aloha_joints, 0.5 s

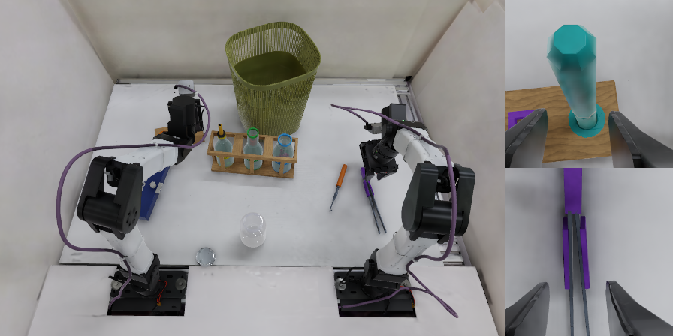R joints -7 96 67 -48 -3 -13, 310 -344 64, 21 1 -98, 11 -99 1, 34. L joints -16 100 60 15 -22 -9, 485 226 131, 91 13 -40, 13 -99 -2, 34. Camera -167 14 940, 50 1 -87, 0 -100 -1
[-0.284, 1.741, 1.044, 0.264, -0.384, -0.156, 0.38, -0.129, 1.683, 1.174, -0.839, -0.044, -0.235, 0.38]

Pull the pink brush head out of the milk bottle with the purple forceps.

[-0.283, 1.732, 1.047, 0.292, -0.381, -0.159, 0.38, -0.129, 1.683, 1.174, -0.839, -0.044, -0.235, 0.37]
